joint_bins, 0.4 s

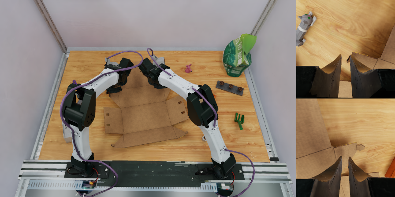R joints 39 133 115 -54 37 31, 436 -63 67, 57 -31 -76, -6 -94 34, 14. L joints -23 115 86 -51 -39 -35, 392 242 69, 36 52 -78, 36 -85 -39, 14. Camera -162 10 956, 50 2 -87, 1 -100 -1

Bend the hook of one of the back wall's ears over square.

123 105 109 114 97 131 40 134 115 130 96 159 131 41
